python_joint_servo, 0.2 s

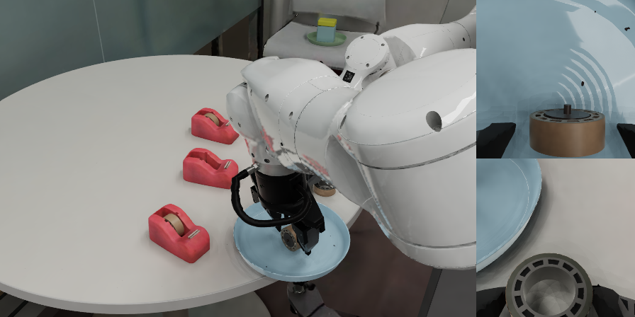R joints -96 -52 55 -115 12 35 19, 327 9 28, 40 64 -65, 85 -53 0, 41. L joints 30 -33 1 -110 8 16 -67, 291 157 25, -10 -15 -98, -81 59 0, 56. Camera 192 712 562, 26 -78 -57, -95 -32 0
right.servo_j([-1.679, -0.911, 0.951, -2.014, 0.214, 0.616, 0.329])
right.gripper.move(0.041)
left.servo_j([0.517, -0.576, 0.016, -1.925, 0.134, 0.281, -1.165])
left.gripper.move(0.056)

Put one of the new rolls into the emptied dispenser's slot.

right.servo_j([-1.670, -0.884, 0.984, -2.119, 0.238, 0.704, 0.340])
right.gripper.move(0.000)
left.gripper.move(0.055)
